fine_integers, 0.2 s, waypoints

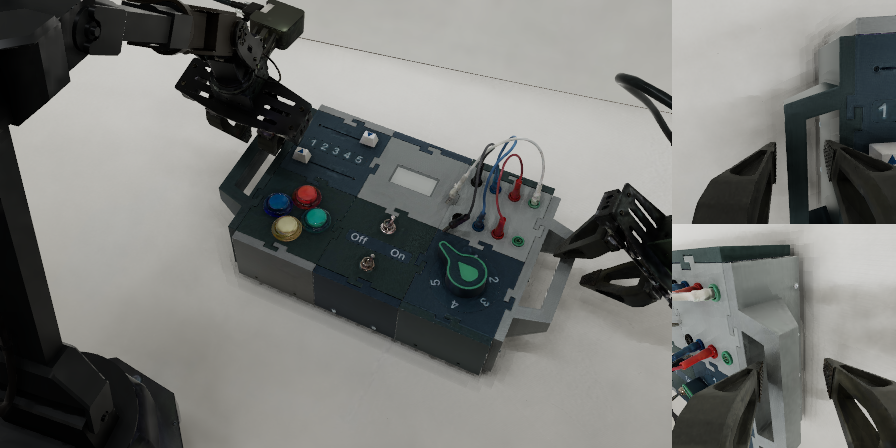R 426 -24 79, -3 64 -77, 2 -77 -64, 42. L 391 368 90, 23 1 -97, 1 -100 -1, 33. Camera -84 -16 795, 49 28 -83, 50 -86 0
42553,-2407,7923,-24479,-338,306,4190,39079,36794,9030,-31107,-207,-3674,3284

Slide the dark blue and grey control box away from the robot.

43124,-5048,13313,-24389,-453,-25,6776,38968,37222,15524,-30945,-295,-4182,6765
